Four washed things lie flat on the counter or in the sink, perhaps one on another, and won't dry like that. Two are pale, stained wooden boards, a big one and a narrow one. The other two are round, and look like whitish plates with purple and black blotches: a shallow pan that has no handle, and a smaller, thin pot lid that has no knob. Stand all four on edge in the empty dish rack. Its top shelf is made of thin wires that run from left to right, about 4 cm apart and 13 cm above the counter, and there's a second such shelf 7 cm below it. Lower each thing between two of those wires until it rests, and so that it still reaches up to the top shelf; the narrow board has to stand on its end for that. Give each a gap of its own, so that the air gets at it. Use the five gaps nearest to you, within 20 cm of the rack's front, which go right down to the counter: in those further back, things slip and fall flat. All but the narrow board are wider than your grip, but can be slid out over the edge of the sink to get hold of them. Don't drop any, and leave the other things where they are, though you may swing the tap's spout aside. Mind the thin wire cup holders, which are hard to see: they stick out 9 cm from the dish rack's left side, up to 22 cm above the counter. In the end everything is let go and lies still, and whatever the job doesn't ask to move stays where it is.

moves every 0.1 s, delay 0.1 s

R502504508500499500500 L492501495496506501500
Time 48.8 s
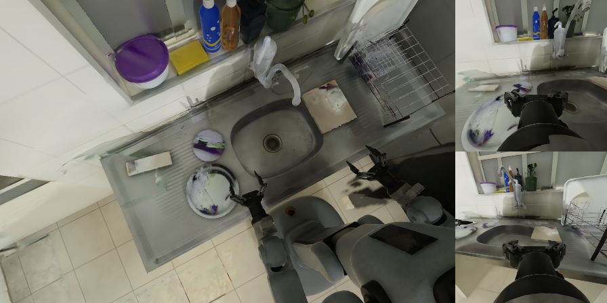C579 R629745299441529576579502561102e719689173 L515743277468527590594505533102e565715121

R504508515499498499500 L485503490492513503500
R506510519499498498500e517513525 L476502486490515505500
R506509519500498498500e517512526 L478504486489515505500
R505510519500497498500 L477504486489514505500
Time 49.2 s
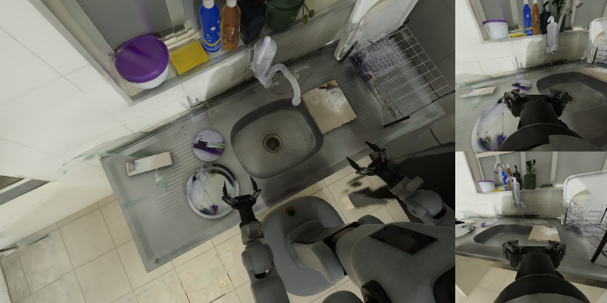C579 R630748304440531574578503562102e722693178 L510744274483536592599510514102e551710118

R506510520499497499500 L477504486490514504500
R506510520499497499500 L476504486490514504500
R506511520499497498500 L474505486489514504500
R505511519499497498500 L474504486489515504500
